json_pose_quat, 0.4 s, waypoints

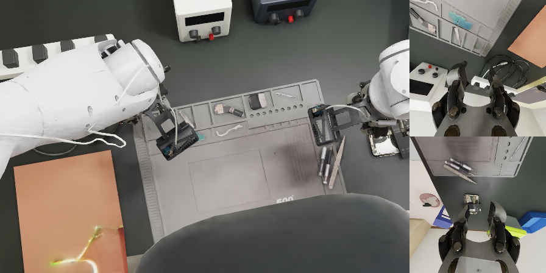R 342 -301 135, -1 0 -100, 100 6 -1, 44. L 421 106 119, 2 -1 -100, -45 89 -2, 44. Camera 190 26 1078, 17 -3 -99, -16 -99 0
{"right": {"position": [0.342, -0.301, 0.135], "rotation": [0.003, -0.685, -0.729, 0.006], "gripper": 0.044}, "left": {"position": [0.421, 0.106, 0.119], "rotation": [0.006, -0.231, 0.973, -0.008], "gripper": 0.044}}

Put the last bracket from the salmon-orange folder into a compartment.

{"right": {"rotation": [0.003, -0.686, -0.728, 0.006], "gripper": 0.045}, "left": {"position": [0.423, 0.180, 0.198], "rotation": [0.008, -0.232, 0.973, -0.007], "gripper": 0.045}}
